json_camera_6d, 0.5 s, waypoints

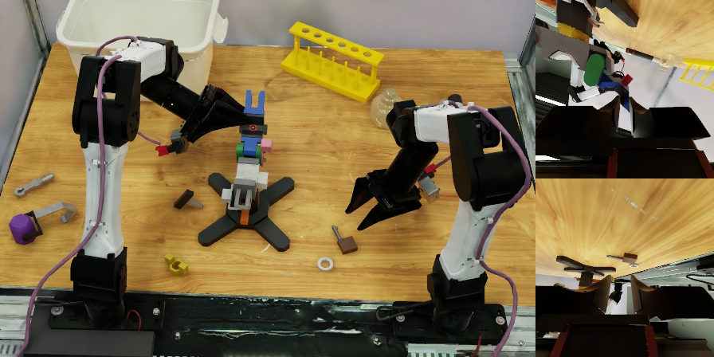R 178 73 1424, -38 69 61, 46 72 -52, 36. L -53 -119 1458, 84 49 20, 9 -51 86, 16. Camera 1199, 0 -64 -77
{"right": {"position": [0.178, 0.073, 1.424], "rotation": [0.803, -0.081, 0.590, 0.457, 0.719, -0.523], "gripper": 0.036}, "left": {"position": [-0.053, -0.119, 1.458], "rotation": [-0.527, 0.705, 0.475, 0.092, -0.508, 0.856], "gripper": 0.016}}

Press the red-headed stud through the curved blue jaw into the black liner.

{"right": {"position": [0.186, 0.087, 1.420], "rotation": [0.836, -0.060, 0.545, 0.428, 0.692, -0.581], "gripper": 0.036}, "left": {"position": [-0.057, -0.121, 1.463], "rotation": [-0.532, 0.731, 0.427, 0.071, -0.465, 0.883], "gripper": 0.000}}
